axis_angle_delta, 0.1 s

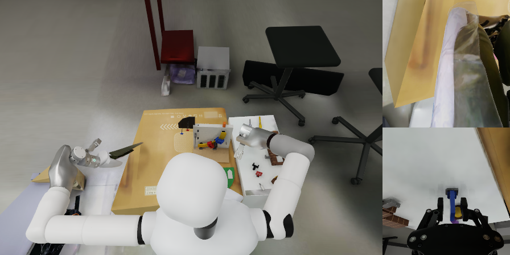R 562 -308 31, 32 -19 -93, 50 87 -1, 27. L 384 417 113, 19 -48 -86, 19 -84 51, 70. Camera -160 33 1250, 56 -1 -83, -4 -100 -1

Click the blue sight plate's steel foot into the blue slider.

right position: 0.0 0.0 0.0; rotation: 0.64 -0.25 -0.73 0.1; gripper: 2.2
left position: 0.0 0.0 0.0; rotation: -0.41 0.21 0.89 0.1
